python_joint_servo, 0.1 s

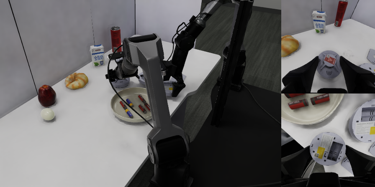R joints 44 97 -38 0 25 -4, 197 -106 35, 14 15 -98, 74 -67 0, 99. L joints -39 127 -73 0 -15 -4, 435 -48 58, 63 -52 -58, -59 -80 8, 61. Camera -159 683 651, 43 -67 -60, -84 -54 -1
right.servo_j([0.773, 1.692, -0.660, 0.008, 0.439, -0.062])
right.gripper.move(0.099)
left.servo_j([-0.676, 2.209, -1.275, 0.000, -0.268, -0.064])
left.gripper.move(0.061)

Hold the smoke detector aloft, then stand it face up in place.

right.gripper.move(0.100)
left.servo_j([-0.676, 2.200, -1.273, -0.002, -0.258, -0.062])
